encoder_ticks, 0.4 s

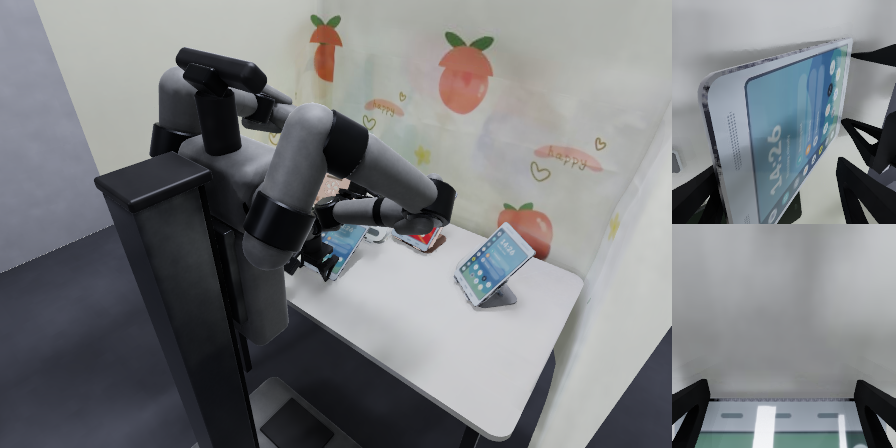R joints -54 24 -97 -110 -52 0 -67, 243 56 15, 6 1 -100, -5 100 1, 90. L joints -68 17 -80 -73 12 47 -85, 398 61 100, -49 -3 -87, -87 -5 50, 67. Camera -357 -537 751, 63 53 -57, 65 -76 0
1434,2320,948,797,1458,2052,1281,90,1271,2246,1141,1215,2187,2583,1085,67

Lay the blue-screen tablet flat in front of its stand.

1434,2320,948,797,1458,2052,1281,89,1318,2186,1124,1324,2181,2530,1113,90
